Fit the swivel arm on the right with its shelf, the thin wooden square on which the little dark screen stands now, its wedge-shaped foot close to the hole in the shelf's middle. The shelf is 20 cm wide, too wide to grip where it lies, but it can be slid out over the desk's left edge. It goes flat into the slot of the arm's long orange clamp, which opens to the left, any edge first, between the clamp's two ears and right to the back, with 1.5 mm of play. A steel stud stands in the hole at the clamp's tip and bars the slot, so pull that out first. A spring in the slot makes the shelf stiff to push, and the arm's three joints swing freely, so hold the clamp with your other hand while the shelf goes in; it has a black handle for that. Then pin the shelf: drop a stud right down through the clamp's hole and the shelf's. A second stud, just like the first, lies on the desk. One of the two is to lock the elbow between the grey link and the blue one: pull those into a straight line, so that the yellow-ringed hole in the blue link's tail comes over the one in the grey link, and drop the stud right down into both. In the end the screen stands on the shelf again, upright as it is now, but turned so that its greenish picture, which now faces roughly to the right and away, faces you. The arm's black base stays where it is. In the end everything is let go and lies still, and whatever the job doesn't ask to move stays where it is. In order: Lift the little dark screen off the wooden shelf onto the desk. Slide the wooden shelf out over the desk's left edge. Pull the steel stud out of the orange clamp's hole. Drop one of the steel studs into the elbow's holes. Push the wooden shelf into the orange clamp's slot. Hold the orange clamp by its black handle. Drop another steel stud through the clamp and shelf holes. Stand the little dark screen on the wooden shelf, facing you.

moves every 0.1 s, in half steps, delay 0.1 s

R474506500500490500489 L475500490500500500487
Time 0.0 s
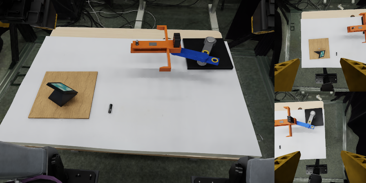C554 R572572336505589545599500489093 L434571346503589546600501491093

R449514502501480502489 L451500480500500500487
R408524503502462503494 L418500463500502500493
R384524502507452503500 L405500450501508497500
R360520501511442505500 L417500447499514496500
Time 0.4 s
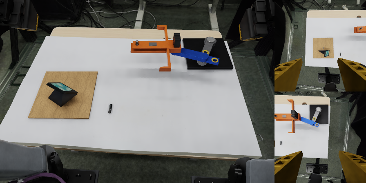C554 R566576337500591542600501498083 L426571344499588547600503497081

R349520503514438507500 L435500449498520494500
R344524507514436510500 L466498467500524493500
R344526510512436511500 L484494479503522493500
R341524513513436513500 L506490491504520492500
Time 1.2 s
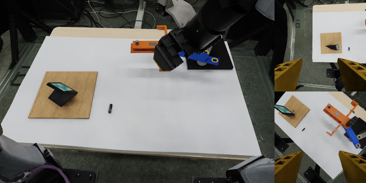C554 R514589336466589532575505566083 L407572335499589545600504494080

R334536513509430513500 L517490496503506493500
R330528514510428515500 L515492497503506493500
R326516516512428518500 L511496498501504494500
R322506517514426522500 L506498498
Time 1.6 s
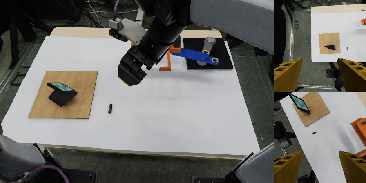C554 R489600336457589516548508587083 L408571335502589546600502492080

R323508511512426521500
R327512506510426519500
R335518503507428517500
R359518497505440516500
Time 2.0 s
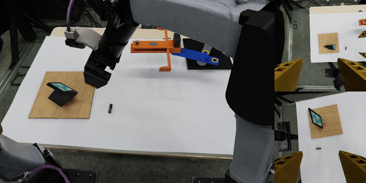C554 R462605339448585502514506599083 L409570335504588546600500491080

R385520489502452511500
R413526481498468504500
R421526482494480502500
R439528483493488500500
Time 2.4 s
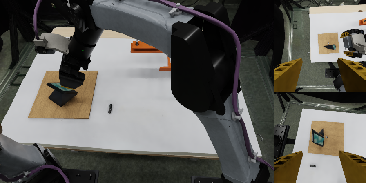C554 R443609341443582495493501600083 L409571335504589546600500491080

R453526483492492498500
R476518482491494497500
R488508486492496498500
R497504485491498497500
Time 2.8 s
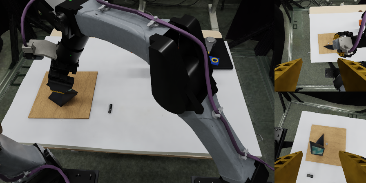C554 R435613341443582493489501599083 L409570335504589546600500491080

R500502486492498498500
R500502486492498498500
R500504486492498498500
R498504487492498498500
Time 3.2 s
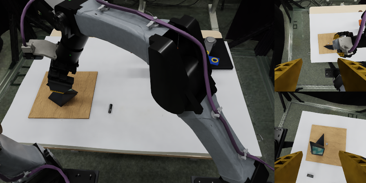C554 R435613341444582492489502599083 L409570335504589546600500491080

R498504489494498499500
R499504491
R501502494
hold
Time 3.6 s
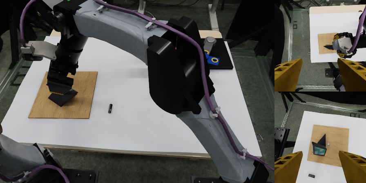C554 R435613339444582490488504599083 L409570335504589546600500491080

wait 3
R500524500497500495500
R499546496493500490500
R499560496491500489500
R498562494490500488500
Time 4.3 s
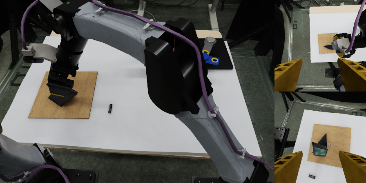C554 R435617339446583488488507599083 L409570335504589546600500491080

R498546494493500490500
R498532497496500493500
R498524497497500495500
R497520499
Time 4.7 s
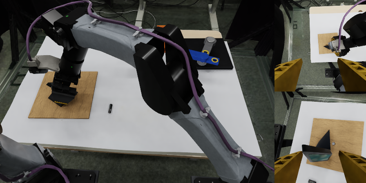C554 R435625338451585484488512599083 L409570335504589546600500491080

R497514499
R497508499
R499508498
R500508500
R500508500499500498460
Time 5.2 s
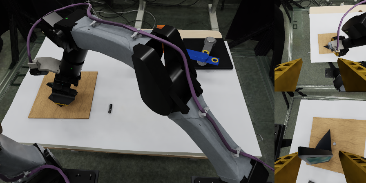C554 R435627338451586483489513599083 L409570335504589546600500491080

R498508501499500498460
R498508501499500498470
R498506501499500498487
R500506500499500498488
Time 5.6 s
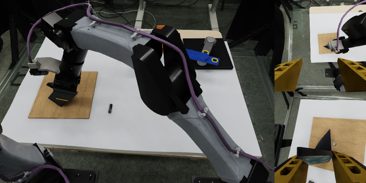C554 R435627338451586483489513598048 L409570335504589546600500491080

R500506500500500500488
R500506500
R500506500
R500506500
R500506500
R500478500505500504490
R498450501508500509490
R521434498509506511490
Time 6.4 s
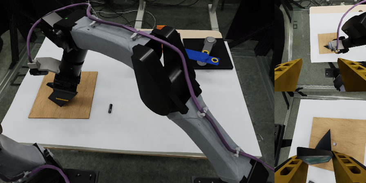C554 R435627338451586483489513598048 L409570335504589546600500491080

R543416496510512512490
R569416488509518511490
R581416488509522511490
R580416495513526513490
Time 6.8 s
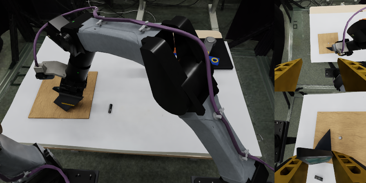C554 R442626332453586482492516598048 L409570335504589546600500491080

R579416508517528515490
R576418514518530517490 L517520501497492495500
R574418514521528517490 L534538501493484490500
R573420512521528517490 L562572500488470482500
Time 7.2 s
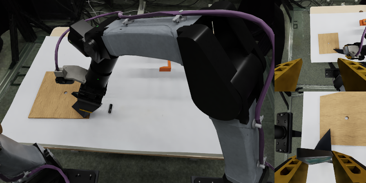C554 R456625327454588485502519598048 L409571335504589546600500492080

R573424509521528517490 L585588499487460477500
R575428508518528517490 L594600498485450474500
R577432507519528514490 L592604502487440473500
R578434506519528514490 L590608506486434471500
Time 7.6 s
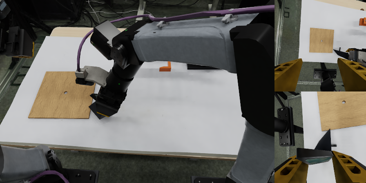C554 R472623323453588491516518597048 L424587335509593537599488507080

R580438505519528514490 L589610508485430469500
R583442506520528513490 L589608508486428471500
R582446508519530511490 L590608510486428471500
R583450510521530510490 L578602509484434475500
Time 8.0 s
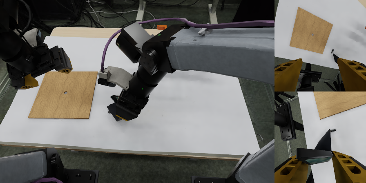C554 R486621319453588498528518594048 L440606334514595528591477534080

R586454511523532509490 L563596509482440480500
R590458510524532508490 L541590504477452487500
R593462511526532507490 L528592496470464494500
R594464512526532507490 L513590487464476500500
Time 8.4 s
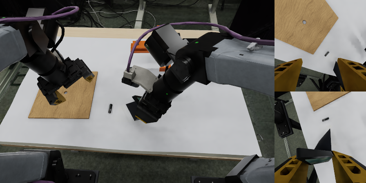C554 R500619317452587508542514590048 L450620335517596520577474558080

R598470510527534504490 L506590480459486503500
R599474509527534504490 L501578473462494504500
R601476508527532501490 L501566468467498505500
R600480511529532500490 L500538471481500503500
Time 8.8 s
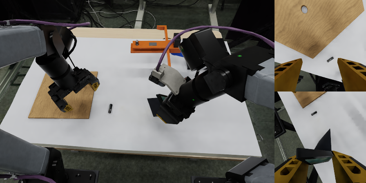C554 R514618318453585523557509582048 L451633335517598504572485567080

R600482511529530497490 L501522473488500503500
R599484509531530496490 L501516473489500502500
R598482507531528496490 L500514471489500502500
R594484505529526497490 L500514471488500503500
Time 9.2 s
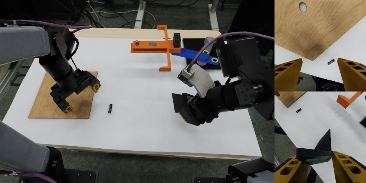C554 R531619319460583539573503568048 L451635336517599502572486568080

R587486505527522497490 L499514469488500503500
R560500501514512500490 L501512473489502502500
R535510499504504502490 L499510477489502502500
R509516496494496506490 L499506484492500503500
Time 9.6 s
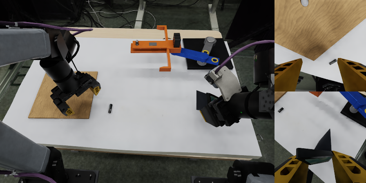C554 R545620319469581550584499555048 L451636334516599500572488568080

R499520498490494507490 L498502487
R497512499495494503490 L500500488
R498496501504494502490 L500500493
R501484504512496500490 L499500496
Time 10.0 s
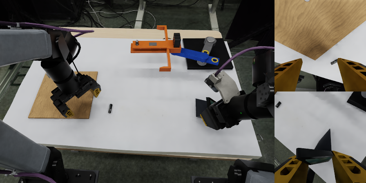C554 R545626318466585540583508555048 L451636333515599498572490569080

R500480507514496500490
R502480506513498498490
R502480506512498500490
R502482506512498500490
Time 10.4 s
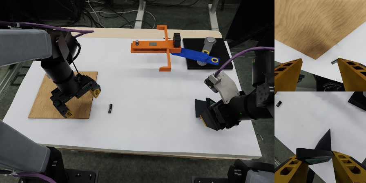C554 R545626318465584541583507556048 L451636332515599497572491569080

R502486506509498499490
R501490504
R499494503
R499496503
